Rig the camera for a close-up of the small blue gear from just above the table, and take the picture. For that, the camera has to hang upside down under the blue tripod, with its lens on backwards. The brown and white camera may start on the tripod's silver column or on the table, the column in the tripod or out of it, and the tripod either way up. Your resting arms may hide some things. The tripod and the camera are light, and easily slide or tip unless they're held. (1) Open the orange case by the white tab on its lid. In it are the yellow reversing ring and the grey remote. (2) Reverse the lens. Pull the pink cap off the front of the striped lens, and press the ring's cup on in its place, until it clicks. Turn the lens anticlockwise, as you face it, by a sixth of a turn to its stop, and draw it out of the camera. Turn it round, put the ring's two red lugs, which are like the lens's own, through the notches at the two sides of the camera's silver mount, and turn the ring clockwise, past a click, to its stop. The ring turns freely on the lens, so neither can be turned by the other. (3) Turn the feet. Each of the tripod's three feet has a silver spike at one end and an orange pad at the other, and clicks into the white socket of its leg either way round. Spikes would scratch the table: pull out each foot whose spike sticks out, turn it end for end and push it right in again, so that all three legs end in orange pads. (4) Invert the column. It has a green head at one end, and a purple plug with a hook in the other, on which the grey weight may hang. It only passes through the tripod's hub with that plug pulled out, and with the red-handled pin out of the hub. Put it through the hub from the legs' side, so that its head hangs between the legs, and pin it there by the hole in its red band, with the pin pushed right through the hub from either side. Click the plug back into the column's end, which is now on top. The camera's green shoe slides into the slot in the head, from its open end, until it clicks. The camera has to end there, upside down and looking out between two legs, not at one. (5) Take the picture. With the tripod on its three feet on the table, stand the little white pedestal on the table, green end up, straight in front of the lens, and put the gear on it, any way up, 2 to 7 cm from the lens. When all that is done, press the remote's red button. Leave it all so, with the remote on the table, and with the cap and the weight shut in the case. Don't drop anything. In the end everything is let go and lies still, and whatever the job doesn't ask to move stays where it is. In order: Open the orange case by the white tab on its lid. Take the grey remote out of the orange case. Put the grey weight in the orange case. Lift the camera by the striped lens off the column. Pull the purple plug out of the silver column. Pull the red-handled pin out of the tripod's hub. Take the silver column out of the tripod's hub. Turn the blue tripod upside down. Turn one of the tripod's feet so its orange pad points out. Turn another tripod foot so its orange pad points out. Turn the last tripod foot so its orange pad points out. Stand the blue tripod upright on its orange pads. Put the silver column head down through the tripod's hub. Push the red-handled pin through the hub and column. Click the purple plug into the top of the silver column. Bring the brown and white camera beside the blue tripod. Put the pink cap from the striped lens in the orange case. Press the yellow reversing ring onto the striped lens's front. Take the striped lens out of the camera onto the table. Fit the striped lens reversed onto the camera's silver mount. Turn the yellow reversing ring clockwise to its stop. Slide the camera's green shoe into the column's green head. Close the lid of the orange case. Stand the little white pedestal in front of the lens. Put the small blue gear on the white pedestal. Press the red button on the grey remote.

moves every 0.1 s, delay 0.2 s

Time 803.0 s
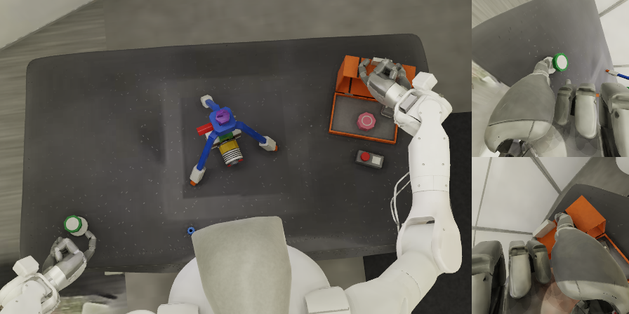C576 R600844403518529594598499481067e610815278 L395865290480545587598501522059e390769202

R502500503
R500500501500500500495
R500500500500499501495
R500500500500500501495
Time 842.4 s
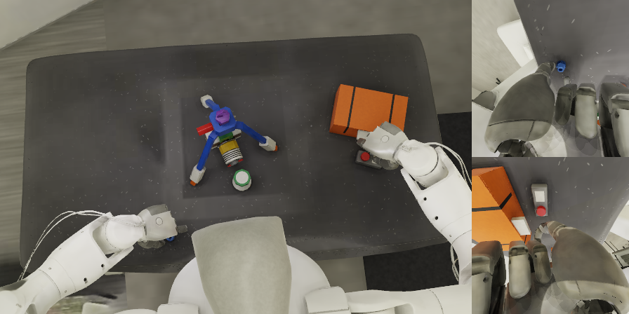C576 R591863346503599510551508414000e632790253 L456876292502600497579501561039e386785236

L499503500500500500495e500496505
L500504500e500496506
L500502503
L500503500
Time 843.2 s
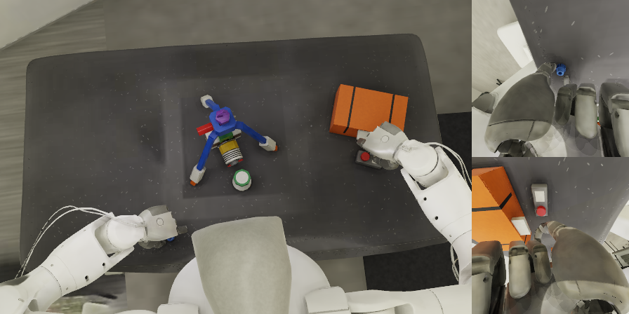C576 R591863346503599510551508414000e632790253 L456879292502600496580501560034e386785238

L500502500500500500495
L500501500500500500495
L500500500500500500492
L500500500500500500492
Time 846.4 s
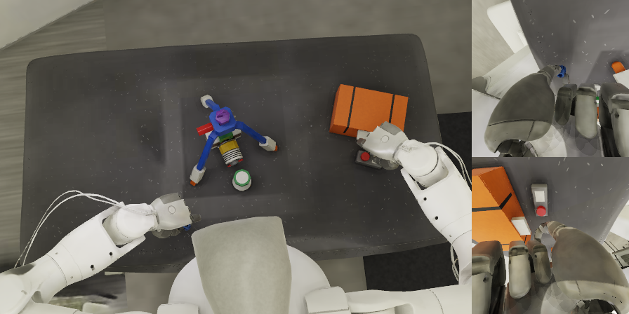C576 R591863346503599510551508414000e632790253 L469869299513599496576493564012e388785245

L512497507500499498500
L512497507500499497500
L511497506500498497500
L511497506
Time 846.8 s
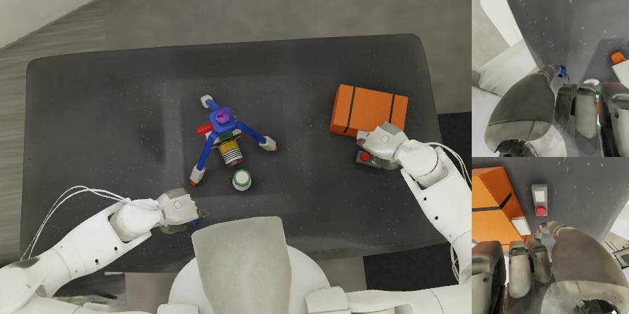C576 R591863346503599510551508414000e632790253 L474867302516599496575490566012e389786248

L511496506499498498500
L512496506499498498500
L512497507499498498500
L512497507
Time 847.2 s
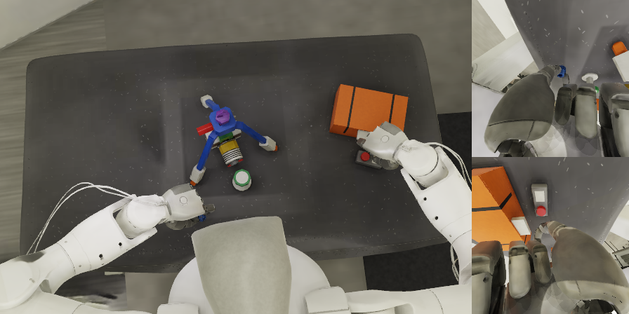C576 R591863346503599510551508414000e632790253 L479865304520598496573488568012e390787252

L512496507499498499500
L512496507499498498500
L510497506
L511497506500498499500
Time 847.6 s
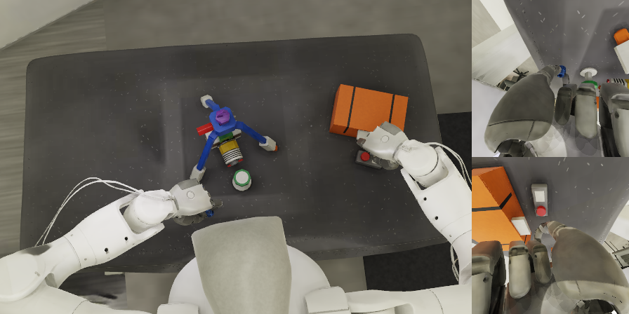C576 R591863346503599510551508414000e632790253 L484864307522597495570487570012e392789256

L512497506499497499500
L512497506
L511497507499498499500
L511496507499497499500
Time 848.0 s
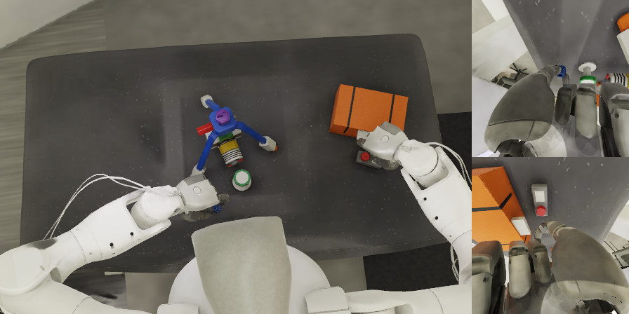C576 R591863346503599510551508414000e632790253 L489863309524597495568487572012e394790259

L512496507499497499500
L512497507
L510498505499498500500
L510497506499497501500
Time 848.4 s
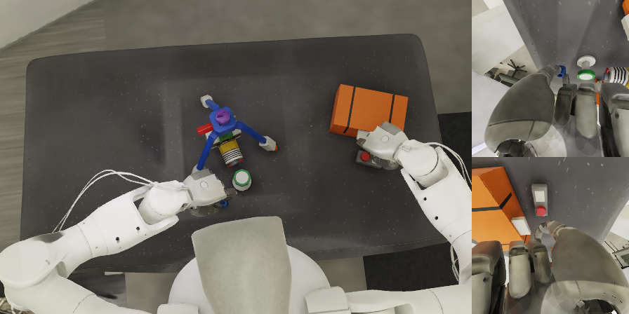C576 R591863346503599510551508414000e632790253 L494861312526596494566487574012e396791263

L510497509499496501500
L511498509499496502500
L511498509498496502500e509498514
L511497509498496502500e509497514
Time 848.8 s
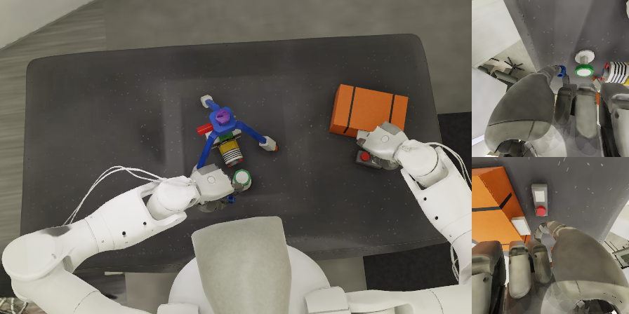C576 R591863346503599510551508414000e632790253 L498860315524597494562489578012e399792267

L510497509499496502500
L510498508499496502500
L506499505
L504499506500497502500
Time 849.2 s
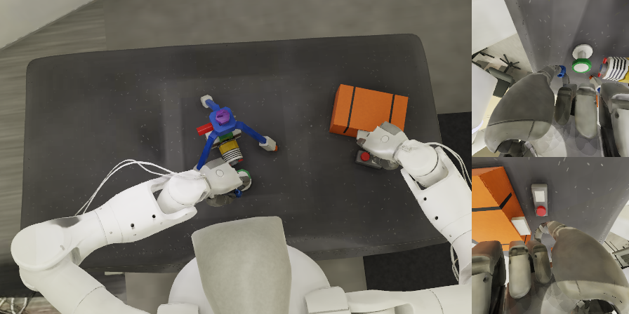C576 R591863346503599510551508414000e632790253 L503859319522597493557493582012e402792272

L503500508500495504500
L503499508500496504500
L503499507500496503500
L503499507500496503500
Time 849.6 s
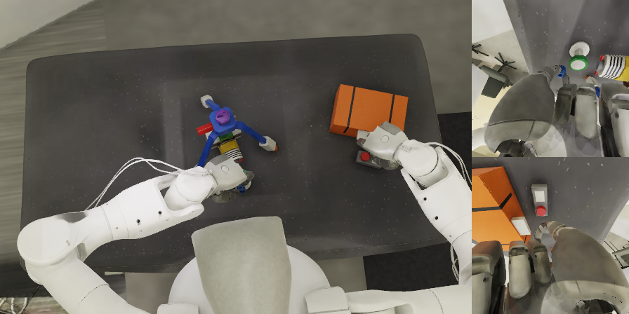C576 R591863346503599510551508414000e632790253 L504858322518598494553495585012e405792275

L502500506500497503500
L502499506500497503500
L501499504500498502500
L501500504501498502500
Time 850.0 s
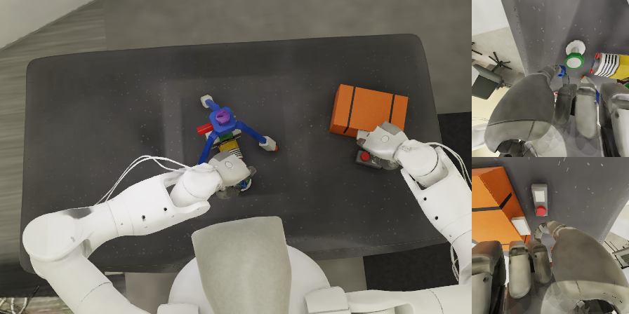C576 R591863346503599510551508414000e632790253 L505858325515599494549498587012e407792277

L500500504501497502500
L500500504500497502500
L500500504500498503500
L500500504500498503500
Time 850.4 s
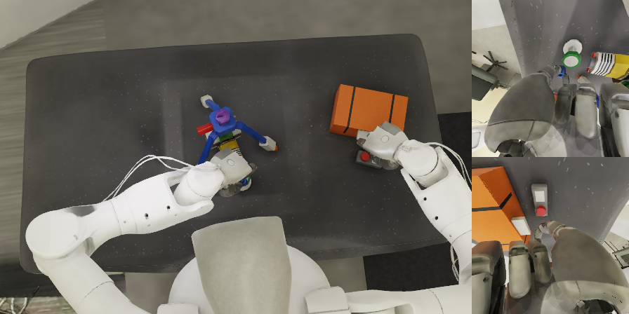C576 R591863346503599510551508414000e632790253 L505858326512599495546498589012e409792279

L500500504
L499500504500498502500
L499500503501498502500
L500500504501498502500
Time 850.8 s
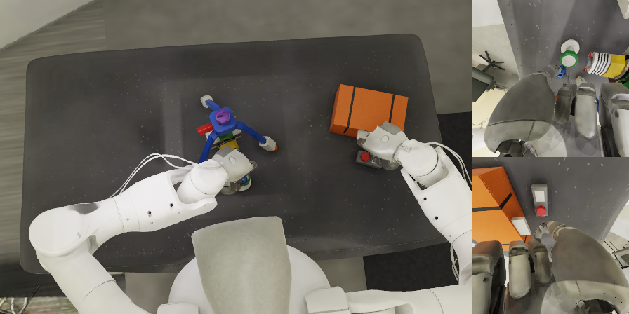C576 R591863346503599510551508414000e632790253 L505858328509599496543500590012e410792280

L500500504500498502500
L500499504500498502500
L500499504500497502500
L500500503500498502500
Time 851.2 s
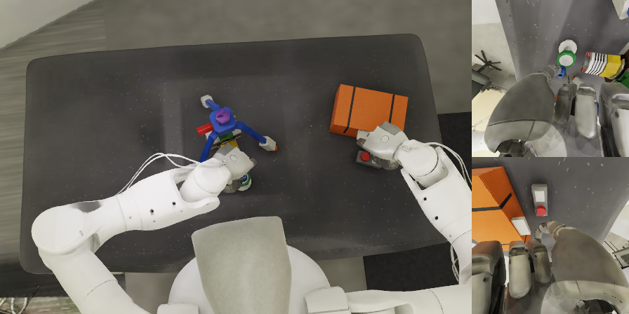C576 R591863346503599510551508414000e632790253 L505858329507600497541500591012e411793281

hold
hold
hold
hold
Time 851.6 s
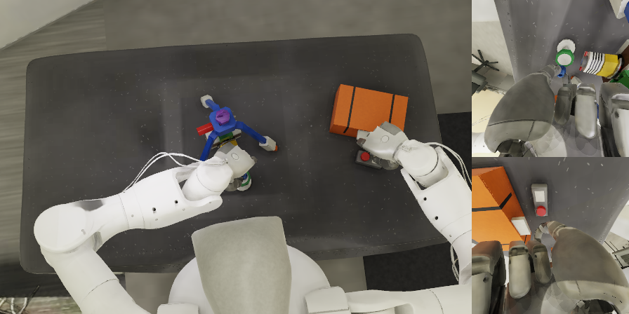C576 R591863346503599510551508414000e632790253 L505858330505600497539501592012e412793282

L499503501
L499506501
L500506500
L501506500
L501505500501499500500
L500504500
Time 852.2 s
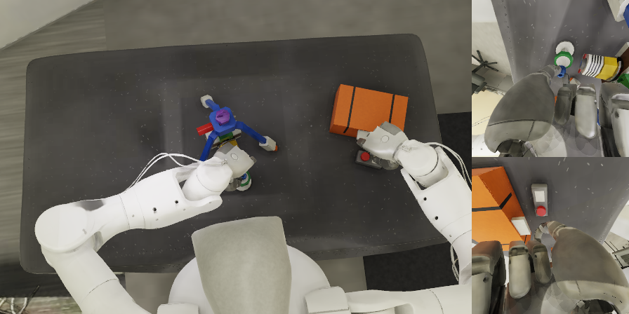C576 R591863346503599510551508414000e632790253 L505860330505600497539501592012e412793282

L500503501
L500503501
L500504500
L500504500
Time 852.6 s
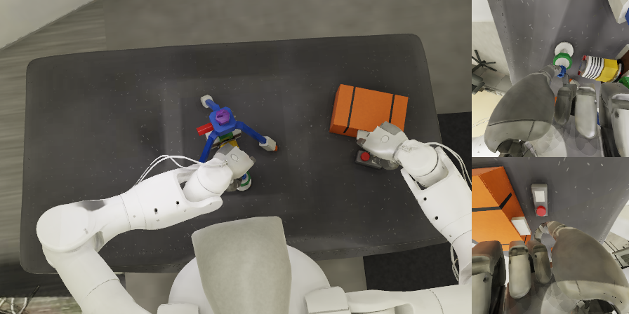C576 R591863346503599510551508414000e632790253 L505862331504600498538501592012e413794282

L501503500
L501503500
L500504500
L500504500
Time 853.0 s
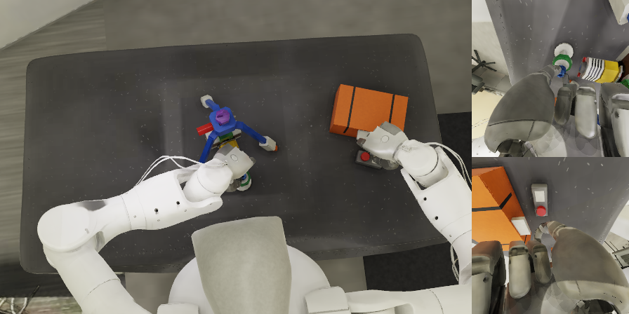C576 R591863346503599510551508414000e632790253 L505863331504600498538501592012e413795282

L500504500e501508498
L500503500e501508498
L500504500
L500502500
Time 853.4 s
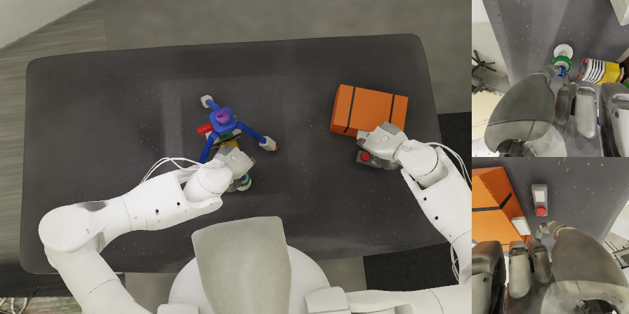C576 R591863346503599510551508414000e632790253 L505865331505600498538500592012e413796281

hold
hold
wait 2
L500500500500500501524
L500500500500500501524
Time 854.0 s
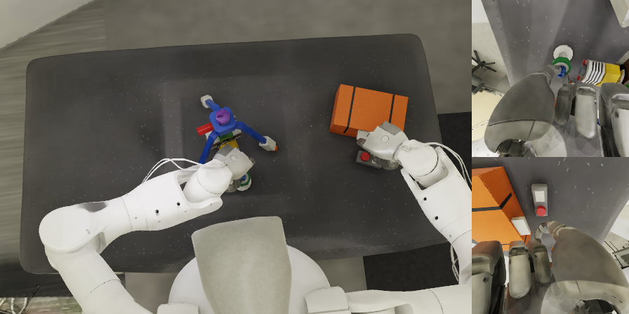C576 R591863346503599510551508414000e632790253 L505865331505600498538501592012e413797281

L500500500500500500514
hold
hold
hold
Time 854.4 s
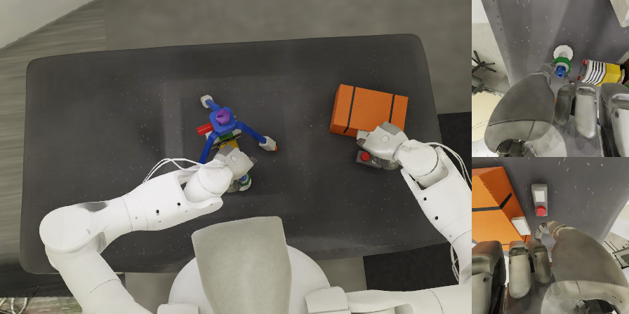C576 R591863346503599510551508414000e632790253 L505865331504600498538501592031e413797281

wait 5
L500494500
L500488500
L499486501
L498486501
L499489500
